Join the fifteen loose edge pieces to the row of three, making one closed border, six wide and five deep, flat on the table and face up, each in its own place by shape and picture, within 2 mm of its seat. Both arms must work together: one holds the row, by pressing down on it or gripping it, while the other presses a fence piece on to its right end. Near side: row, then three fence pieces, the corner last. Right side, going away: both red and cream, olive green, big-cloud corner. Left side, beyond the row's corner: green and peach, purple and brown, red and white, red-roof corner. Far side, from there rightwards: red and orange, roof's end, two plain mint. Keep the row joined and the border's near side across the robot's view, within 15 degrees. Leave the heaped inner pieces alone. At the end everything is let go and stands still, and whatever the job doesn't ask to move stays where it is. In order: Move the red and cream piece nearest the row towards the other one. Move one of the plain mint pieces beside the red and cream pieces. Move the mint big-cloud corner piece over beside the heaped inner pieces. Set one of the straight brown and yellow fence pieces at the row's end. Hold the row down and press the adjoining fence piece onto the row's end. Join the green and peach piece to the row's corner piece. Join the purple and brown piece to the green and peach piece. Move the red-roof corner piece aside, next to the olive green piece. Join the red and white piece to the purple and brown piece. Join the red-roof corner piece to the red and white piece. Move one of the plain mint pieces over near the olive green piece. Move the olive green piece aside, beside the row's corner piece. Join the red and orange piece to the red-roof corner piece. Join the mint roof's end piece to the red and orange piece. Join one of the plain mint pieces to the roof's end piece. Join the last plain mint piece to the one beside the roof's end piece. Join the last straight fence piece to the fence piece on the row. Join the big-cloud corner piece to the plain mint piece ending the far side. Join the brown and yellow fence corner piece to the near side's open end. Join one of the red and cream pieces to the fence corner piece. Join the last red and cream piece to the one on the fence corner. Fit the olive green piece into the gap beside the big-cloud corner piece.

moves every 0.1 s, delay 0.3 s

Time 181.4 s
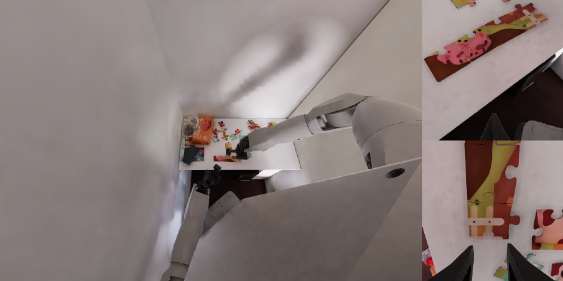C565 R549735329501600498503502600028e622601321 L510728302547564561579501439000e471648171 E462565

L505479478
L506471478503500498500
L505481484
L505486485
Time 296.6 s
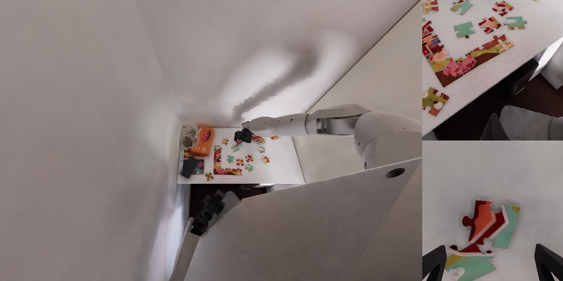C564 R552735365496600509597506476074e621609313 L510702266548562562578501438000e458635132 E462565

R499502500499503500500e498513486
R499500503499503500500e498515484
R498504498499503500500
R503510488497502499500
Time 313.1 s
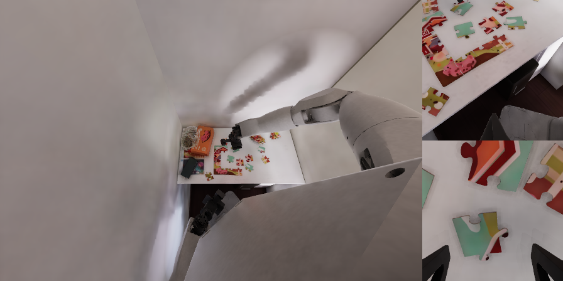C564 R540736351501600498479502598068e608602327 L510702266548562562578501438000e458635132 E462565

R506508498500496500500
R506508494499496499500
R502507496499496500500
R498505499500496501500
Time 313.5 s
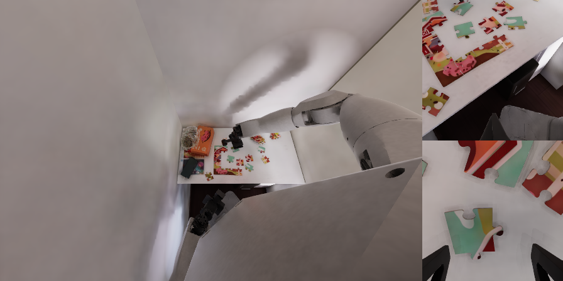C564 R542738353501600500472501596068e609603326 L510702266548562562578501438000e458635132 E462565

R500505500500497501500
R501505500500497500500e501506494
R501505500500496500500e500507494
R502507496500496500500
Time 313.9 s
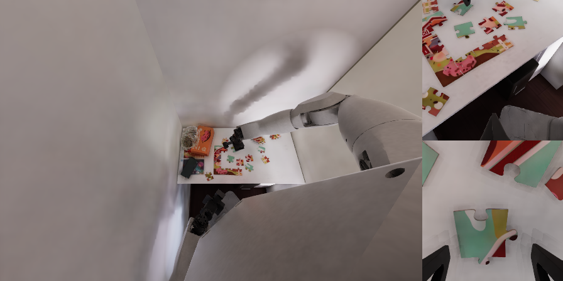C564 R543741351501600499467502595068e608604325 L510702266548562562578501438000e458635132 E462565

R503505495
R501502497
hold
hold
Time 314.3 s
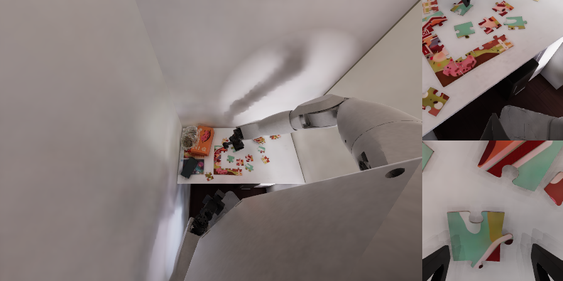C564 R544743351501600499463501593068e608606324 L510702266548562562578501438000e458635132 E462565

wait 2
R500502500
R500505498
R501506497
R501507496
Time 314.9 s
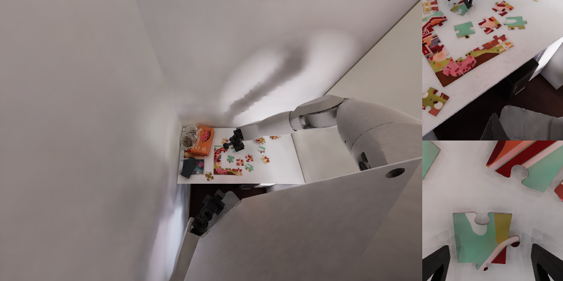C564 R544743351501600499463501593068e608606324 L510702266548562562578501438000e458635132 E462565

R501505497
R501502499
hold
hold
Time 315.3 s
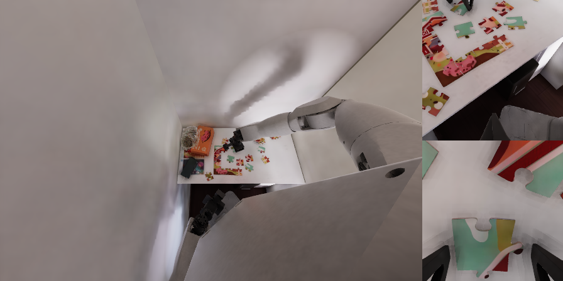C564 R544745350501600499463502593068e607607323 L510702266548562562578501438000e458635132 E462565

hold
R501500499500500500495
R500500499500500500495
R501500499500500500492
R500499500500500500492
R499499500500500500492
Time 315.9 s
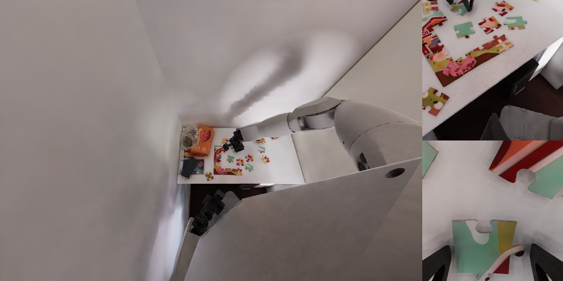C564 R544745350501600499463501593063e607608323 L510702266548562562578501438000e458635132 E462565

R500499501500500500492
R499499501500500500492
R499499501500500500495
R500499500500500500506
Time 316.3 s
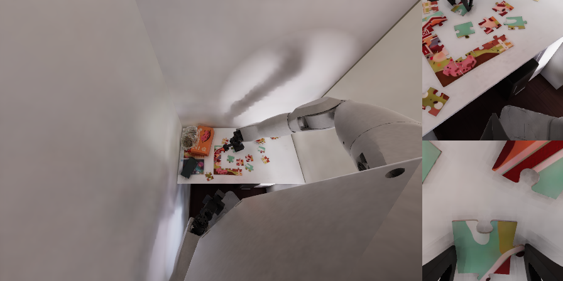C564 R544745350501600498463502593056e607608323 L510702266548562562578501438000e458635132 E462565

R500493503
R501487506
R498481503500492500500
R495476503500484500500
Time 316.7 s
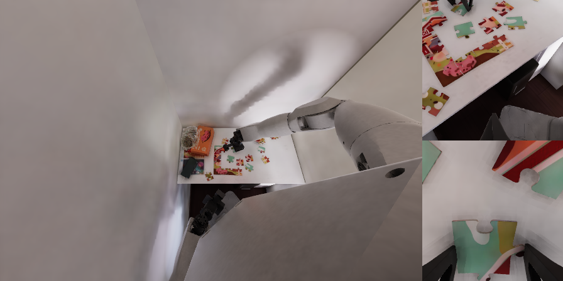C564 R544745350501600498463502593056e607607323 L510702266548562562578501438000e458635132 E462565

R494482503500472501500
R494490504500462502500e500492505
R498495504500459501500e500496502
R499498500499460501500
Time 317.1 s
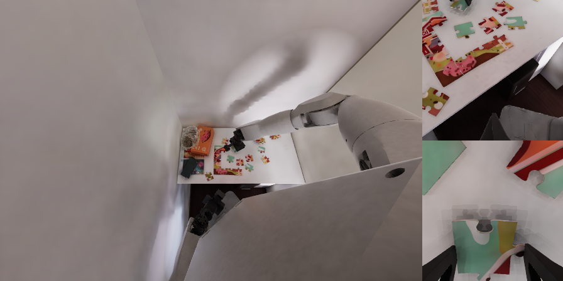C564 R543740350501600499441502581056e608603326 L510702266548562562578501438000e458635132 E462565

R503500496499459499500
R500497501500459500500
R494494505500459501500e500498501
R491493507500460502500e501501499
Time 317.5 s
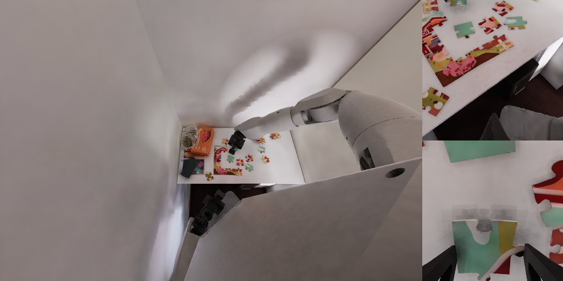C564 R545740349502600498405502532056e608601328 L510702266548562562578501438000e458635132 E462565

R495503500500472501500
R502511492500484498500
R499511494500489498500
R493506497500492500500e501513489
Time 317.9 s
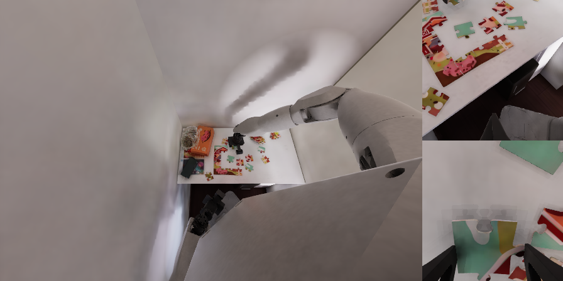C564 R541738353499600500402499478056e606601329 L510702266548562562578501438000e458635132 E462565

R495505500501493500500e504515487
R501507499501492500500e504513488
R510512491499491498500
R508512491499491498500
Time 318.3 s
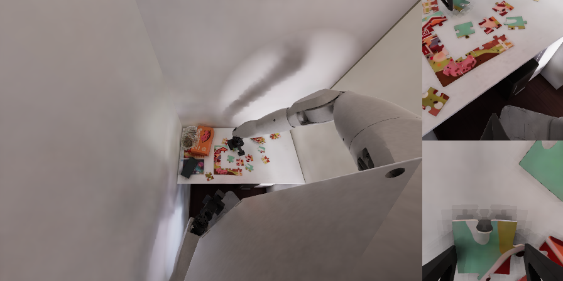C564 R538740353499600501406500465056e605604327 L510702266548562562578501438000e458635132 E462565

R502505500501494499500
R496500502e501505495
R500500500500500500500 B500500500
R500500500500500500500
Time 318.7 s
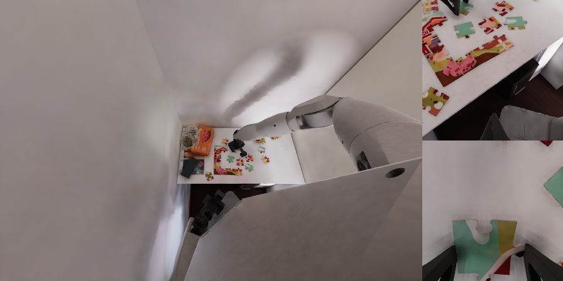C564 R543745349502600499410502456056e605607324 L510702266548562562578501438000e458635132 E462565

R501501497
hold
R499498501
R498498500
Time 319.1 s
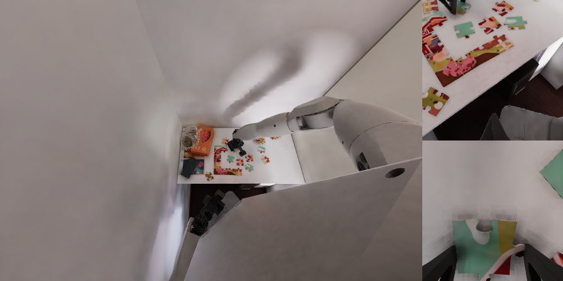C564 R543745351502600501411502455056e606608324 L510702266548562562578501438000e458635132 E462565

R499498500500500500514
R501499500500500500514
R503492502500500500509
R506486505
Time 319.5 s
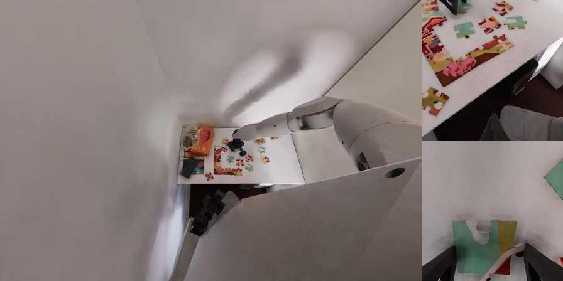C564 R543745350502600501411502455060e606607324 L510702266548562562578501438000e458635132 E462565

R505481504500508500500
R504478506501517500500e517492497
R501485505502534500500
R502497498501548500500
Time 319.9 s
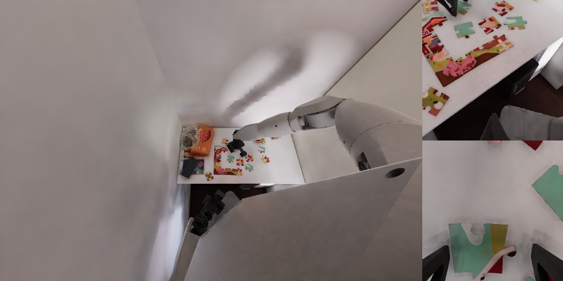C564 R543742349502600499409502458069e608606323 L510702266548562562578501438000e458635132 E462565

R507506490499551499500
R508507488499551500500
R505505492500551500500
R504502496500551499500e504507490
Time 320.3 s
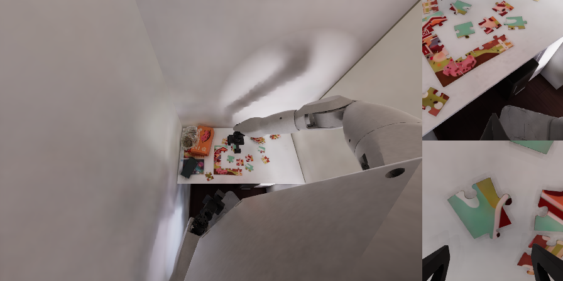C564 R542737353501600501402501519069e613607320 L510702266548562562578501438000e458635132 E462565

R504503494500551499500e503508489
R501501498501551500500
R501501498501552500500
R507505490499551499500
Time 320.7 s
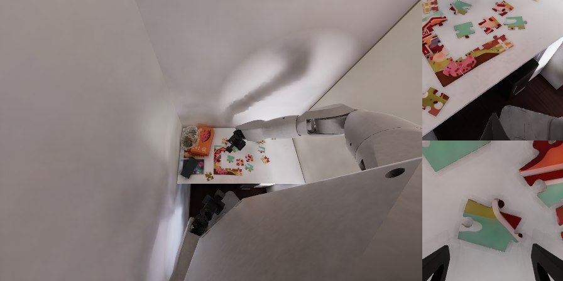C564 R543737351502600501442501582069e615612314 L510702266548562562578501438000e458635132 E462565

R507508484498529499500
R506508484497510499500
R503504490e500499500
hold
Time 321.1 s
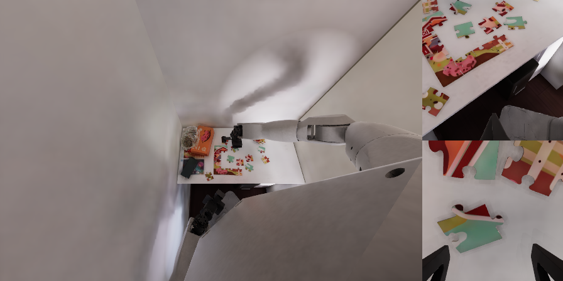C564 R542737354502600503503497600069e616617308 L510702266548562562578501438000e458635132 E462565

R498496506
R500496506
R501498504
R501499502
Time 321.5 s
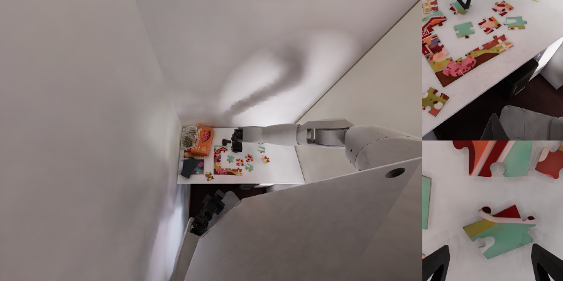C564 R542739349502600499503501600069e616618306 L510702266548562562578501438000e458635132 E462565

hold
Re498490512
Re496482522
R500496505e494478527
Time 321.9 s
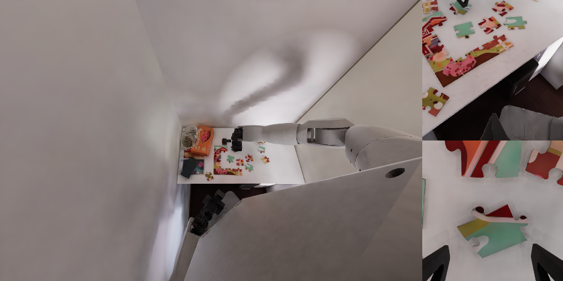C564 R542738350502600500504500600069e616617308 L510702266548562562578501438000e458635132 E462565

R497493512e492478527
R497493511e491477528
R500496505e490476528
R504499502e489476527
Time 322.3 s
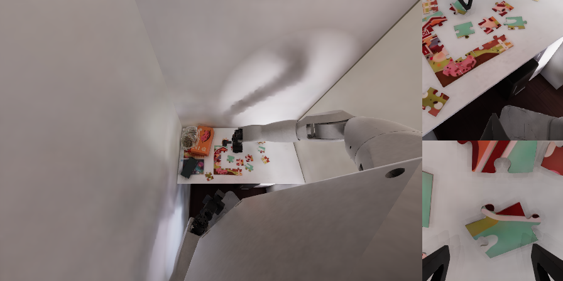C564 R543739349503600500503500600069e614612314 L510702266548562562578501438000e458635132 E462565

R505498504e490479523
R504497505
R504498503
R507502497
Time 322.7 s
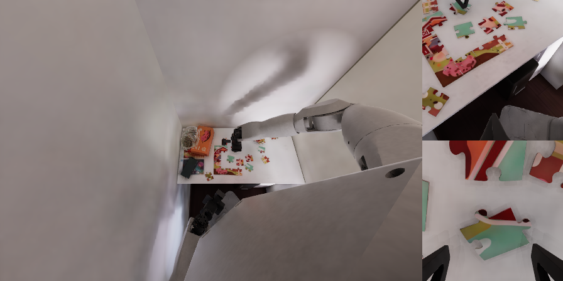C564 R542739349502600499503501600069e612607321 L510702266548562562578501438000e458635132 E462565

R507503495
R505503495
R503501498
hold
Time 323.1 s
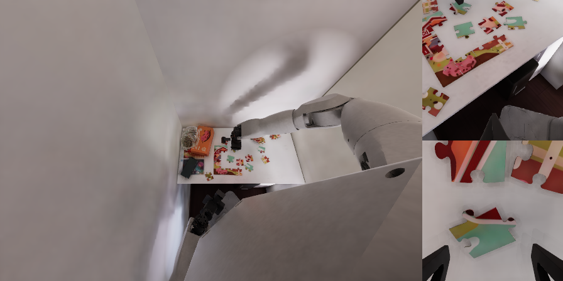C564 R542738351502600501504499600069e610605324 L510702266548562562578501438000e458635132 E462565

hold
hold
R502500498
R502500498
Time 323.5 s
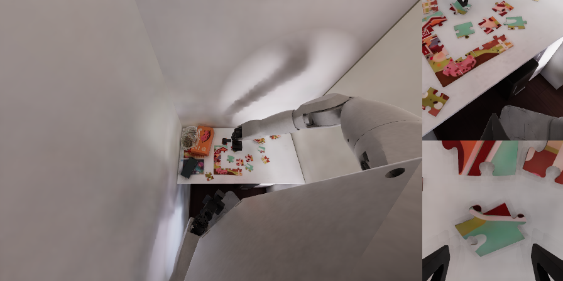C564 R542738351502600500504499600069e610604324 L510702266548562562578501438000e458635132 E462565

hold
hold
R500501493500506500500
R499502487499511501500
